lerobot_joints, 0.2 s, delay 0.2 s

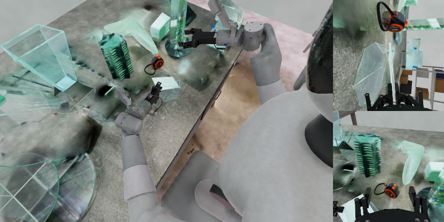R joints -6 11 32 -127 1 49 48, 458 -323 245, 93 25 -29, 26 -96 2, 71. L joints -33 11 47 -68 -116 41 12, 464 -151 68, 21 -92 -33, 6 -32 94, 4. Camera 148 207 711, 30 -39 -87, -79 -61 0
{"right_j1.pos": -6.1, "right_j2.pos": 11.3, "right_j3.pos": 32.1, "right_j4.pos": -127.0, "right_j5.pos": 0.8, "right_j6.pos": 48.7, "right_j7.pos": 47.8, "right_grip.pos": 100, "left_j1.pos": -32.6, "left_j2.pos": 10.5, "left_j3.pos": 47.3, "left_j4.pos": -67.9, "left_j5.pos": -115.6, "left_j6.pos": 40.8, "left_j7.pos": 12.3, "left_grip.pos": 5}

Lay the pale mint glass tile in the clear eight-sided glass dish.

{"right_j1.pos": -6.1, "right_j2.pos": 11.3, "right_j3.pos": 32.1, "right_j4.pos": -127.0, "right_j5.pos": 0.8, "right_j6.pos": 48.7, "right_j7.pos": 47.8, "right_grip.pos": 100, "left_j1.pos": -32.6, "left_j2.pos": 10.1, "left_j3.pos": 48.2, "left_j4.pos": -66.4, "left_j5.pos": -115.1, "left_j6.pos": 40.2, "left_j7.pos": 13.5, "left_grip.pos": 0}
